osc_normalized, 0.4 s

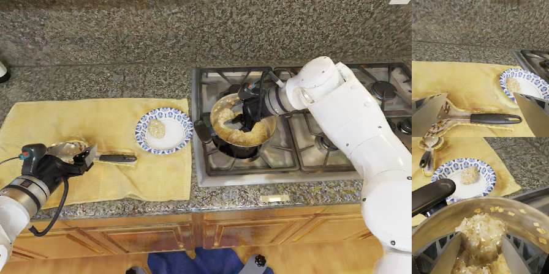R 641 -136 135, 28 64 -72, 92 -40 0, 40. L 561 275 172, 87 -25 -42, -20 -97 15, 85. Camera 171 -8 770, 54 -7 -84, -10 -99 2

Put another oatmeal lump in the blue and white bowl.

[-0.008, -0.005, 0.086, -0.001, -0.001, -0.001, 1.00, 0.000, 0.000, 0.000, 0.000, 0.000, 0.000, -1.00]
